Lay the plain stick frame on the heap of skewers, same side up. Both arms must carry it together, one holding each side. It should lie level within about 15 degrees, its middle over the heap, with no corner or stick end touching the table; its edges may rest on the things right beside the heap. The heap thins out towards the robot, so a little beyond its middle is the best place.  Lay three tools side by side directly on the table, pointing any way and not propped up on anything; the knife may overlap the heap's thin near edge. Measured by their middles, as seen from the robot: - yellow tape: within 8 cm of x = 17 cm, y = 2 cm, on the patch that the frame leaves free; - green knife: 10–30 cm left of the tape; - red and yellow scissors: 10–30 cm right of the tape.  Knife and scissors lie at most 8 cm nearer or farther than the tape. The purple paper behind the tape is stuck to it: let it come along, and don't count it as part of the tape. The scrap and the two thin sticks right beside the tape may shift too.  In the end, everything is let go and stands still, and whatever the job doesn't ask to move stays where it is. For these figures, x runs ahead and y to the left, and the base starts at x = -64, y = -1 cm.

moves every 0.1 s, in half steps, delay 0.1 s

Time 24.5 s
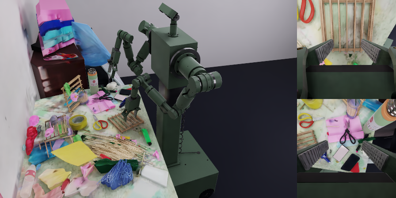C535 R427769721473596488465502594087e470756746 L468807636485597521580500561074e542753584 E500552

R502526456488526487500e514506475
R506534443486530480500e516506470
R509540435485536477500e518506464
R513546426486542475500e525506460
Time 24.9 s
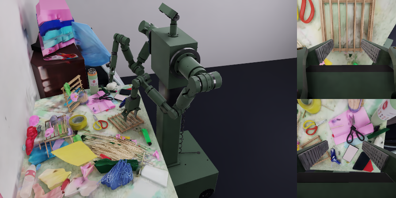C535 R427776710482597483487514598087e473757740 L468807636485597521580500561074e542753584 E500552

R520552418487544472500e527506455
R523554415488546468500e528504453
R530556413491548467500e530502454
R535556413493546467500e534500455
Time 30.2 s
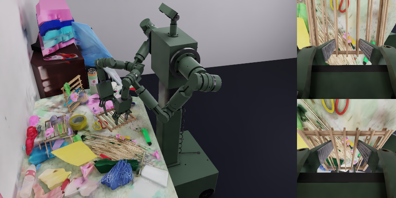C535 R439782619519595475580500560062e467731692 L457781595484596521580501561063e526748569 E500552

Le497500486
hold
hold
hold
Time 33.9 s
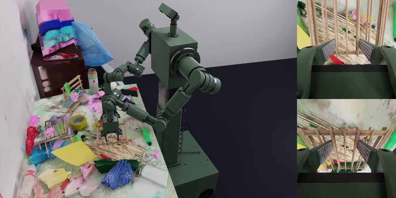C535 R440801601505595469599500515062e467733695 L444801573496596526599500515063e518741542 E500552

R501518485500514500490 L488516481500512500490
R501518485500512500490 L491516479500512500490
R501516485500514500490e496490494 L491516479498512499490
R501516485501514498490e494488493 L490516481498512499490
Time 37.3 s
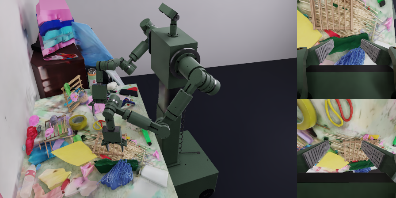C535 R421788617498595469600500494083e453732708 L455788538501596527600500495074e521734521 E500552

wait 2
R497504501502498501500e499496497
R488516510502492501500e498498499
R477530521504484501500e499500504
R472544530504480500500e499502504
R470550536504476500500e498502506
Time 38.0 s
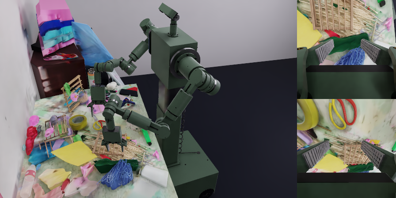C535 R417793621500596471600501503083e453732708 L455788538501596527600500495074e521734521 E500552

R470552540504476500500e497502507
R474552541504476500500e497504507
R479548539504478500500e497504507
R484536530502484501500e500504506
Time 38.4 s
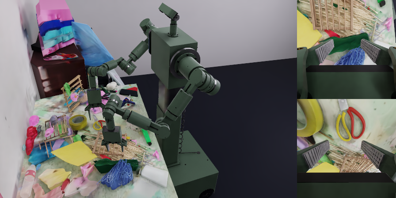C535 R411805629506597474598500522083e452732710 L455788538501596527600500495074e521734521 E500552

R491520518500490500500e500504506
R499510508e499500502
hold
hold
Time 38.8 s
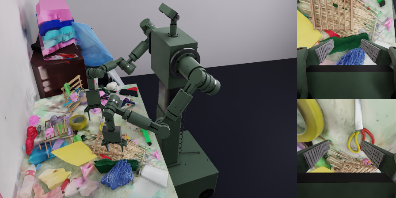C535 R410809633507597475596500528083e452733710 L455788538501596527600500495074e521734521 E500552

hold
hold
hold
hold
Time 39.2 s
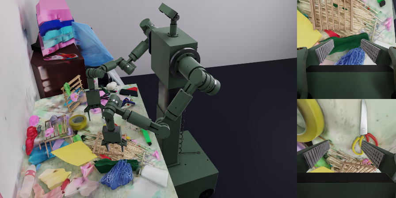C535 R410809633507597475596500528083e453733710 L455788538501596527600500495074e521734521 E500552

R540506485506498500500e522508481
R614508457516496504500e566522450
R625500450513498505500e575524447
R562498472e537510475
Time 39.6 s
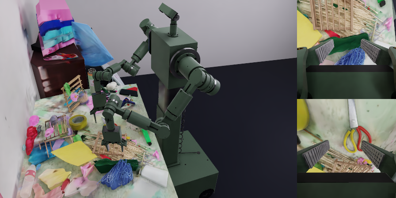C535 R424809628505598482596500529083e459735705 L454788538501596527600500495074e521734521 E500552

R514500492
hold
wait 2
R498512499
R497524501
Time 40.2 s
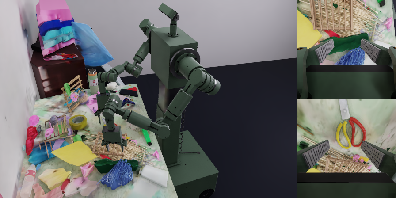C535 R429810625505598483596500529083e463737702 L455788538501596527600500495074e521734521 E500552

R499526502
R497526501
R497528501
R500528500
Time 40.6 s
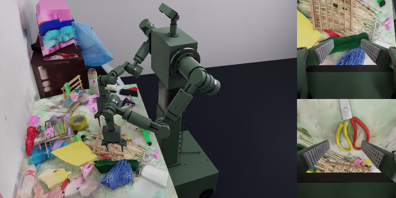C535 R428815625505598483596500529083e464737702 L455788538501596527600500495074e521734521 E500552

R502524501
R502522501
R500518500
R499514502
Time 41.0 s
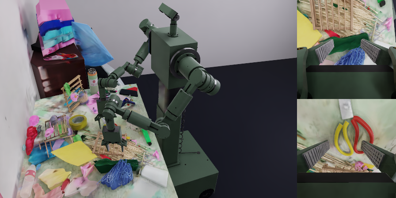C535 R428820625505598483596500529083e465738702 L455788538501596527600500495074e521734521 E500552

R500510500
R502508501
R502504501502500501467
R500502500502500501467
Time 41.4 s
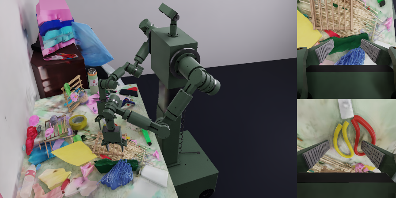C535 R428823625505598483596500529079e465738702 L455788538501596527600500495074e521734521 E500552

R500500500500500500475e492496504
R500500500500500500483e492498505
R497500501500500500484
R500498500500500500483
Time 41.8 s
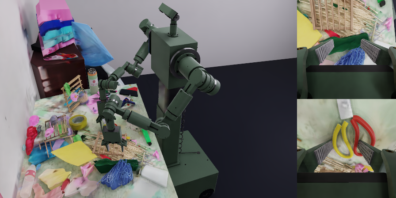C535 R428823625505599484596500529068e464738702 L455788538501596527600500495074e521734521 E500552

R500480500
R500462500
R500458500
R501456498
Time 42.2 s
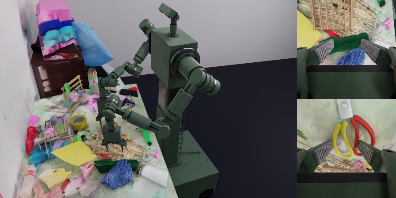C535 R428818625505599484596500529068e463737703 L455788538501596527600500495074e521734521 E500552

R505454504
R511452511500496500490
R528452528500486500490
R544452542500478500490
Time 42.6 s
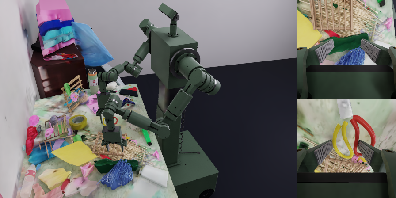C535 R431807628505599484595500532067e462737704 L455788538501596527600500495074e521734521 E500552

R527474525498488499490
R507496505
hold
hold
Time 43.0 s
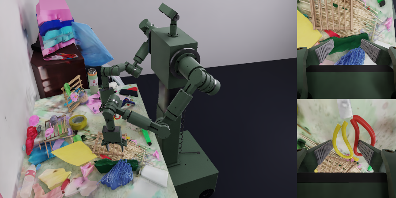C535 R435803632507599484592500539067e463741708 L455788538501596527600500495074e521734521 E500552

hold
R505502504502494501490e499502504
R515504518501482503490e500510517
R529510536500466504490e501522537
R544518553500450506490e504530553
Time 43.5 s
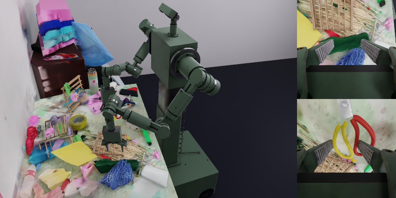C535 R437803635507599485588501548067e463742711 L455788538501596527600500495074e521734521 E500552

R563522571500438504490e508534565
R582526584503432503490e510534572
R596526591504426501490e514532576
R603524596503426497490e518528573
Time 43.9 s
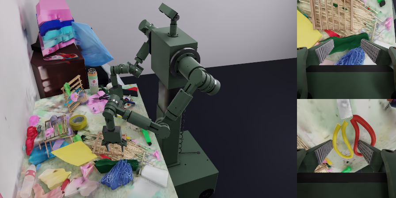C535 R452808650510599490554503584067e465749724 L455788538501596527600500495074e521734521 E500552

R605522597504430495490e518524571
R596516587502438494490e516516561
R576508567500452494490e512510547
R547504545501472496490e509506527
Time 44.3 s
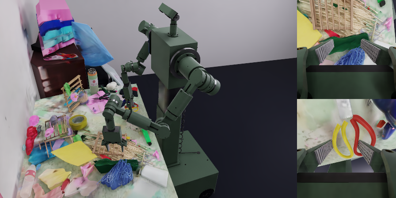C535 R473811669516599498507501600067e468754738 L455788538501596527600500495074e521734521 E500552

R519502518503490499490e504502508
R505502504
hold
hold
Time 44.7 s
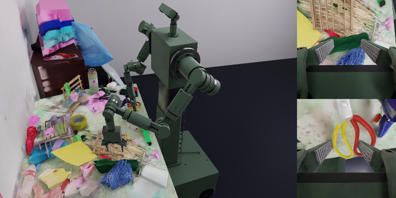C535 R477812673517599500499500600067e469754741 L455788538501596527600500495074e521734521 E500552

hold
R500512500
R498524499
R500526500
R502526501
R501524503
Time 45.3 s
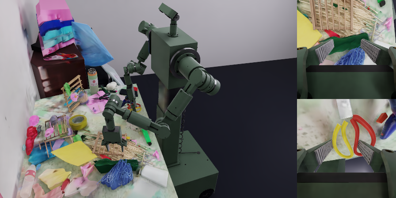C535 R477817673517599500499500600067e470755742 L455788538501596527600500495074e521734521 E500552

R499522502
R500518500
R502516501
R501512503
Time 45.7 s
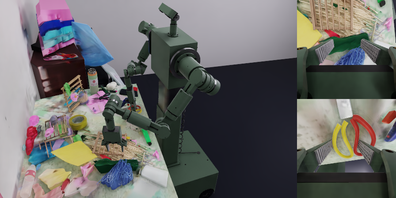C535 R477821673517599500499500600067e471755743 L455788538501596527600500495074e521734521 E500552

R499508502
R500504500498500499518
R500500500498500499518
R500500500500500500515
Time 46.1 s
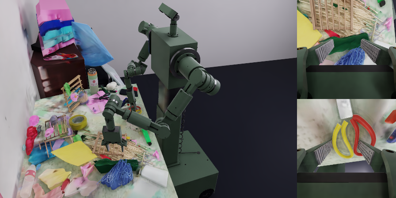C535 R477822673517598500499500600073e471755744 L455788538501596527600500495074e521734521 E500552

R500500500500500500506
hold
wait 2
R500480500
R498460499
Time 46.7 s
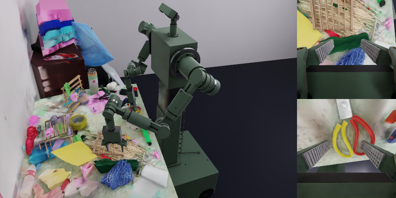C535 R477822673517598500499500600083e471755744 L455788538501596527600500495074e521734521 E500552

R474452488500500500494
R453450483500500500494
R438448477500500500487
R431450474500500500491
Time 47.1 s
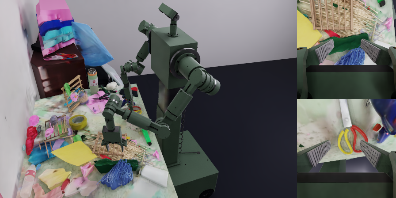C535 R472813671518598500499500600078e467753740 L455788538501596527600500495074e521734521 E500552

R427450473499500502487
R429452474499500502493
R459472485498500499495
R491492497
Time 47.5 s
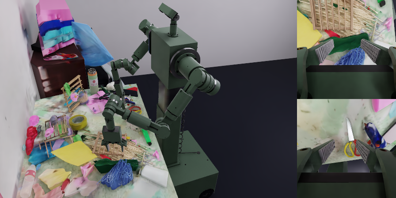C535 R456802666517598500498500600059e457746732 L455788538501596527600500495074e521734521 E500552

hold
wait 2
R490502492e498498495
R462508475496500505500e493492489
R426514458493500512500e487484482
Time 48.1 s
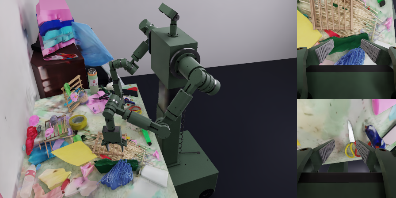C535 R453802664517599499498501600059e455744731 L455788538501596527600500495074e521734521 E500552

R392518447492500516500e482478474
R363518443490498520500e478472468
R336516448492494527500e475466463
R325510460495492530500e477462464
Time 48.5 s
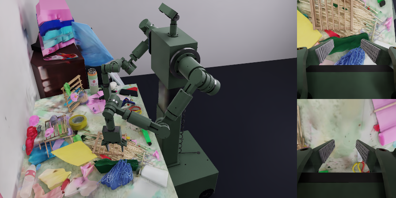C535 R427806652503600493496508600059e451739725 L455788538501596527600500495074e521734521 E500552

R317502475499490532500e478460462
R324494490503488533500e480460463
R344488502506488530500e484464468
R370486511507490526500e486468474
